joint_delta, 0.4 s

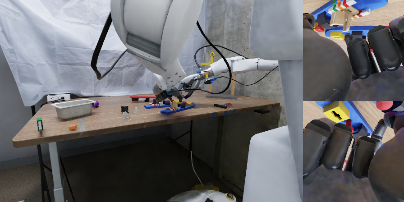R joints -49 -48 -32 -111 -33 9 26, 435 -16 64, -10 24 -97, -92 -40 0, 0, tips -60 -160 214, -61 -166 213, -31 -144 124, -10 -148 122, 4 -150 111. L joints 89 46 18 -132 33 18 3, 362 90 70, 17 -58 -79, 96 28 -1, 54, tips -57 131 229, -56 196 230, -23 143 133, -3 147 129, 11 154 117. Camera -321 512 228, 90 -39 -20, -40 -92 0

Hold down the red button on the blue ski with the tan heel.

Rt500500500i500500500 L485481534501524521500499i500500500
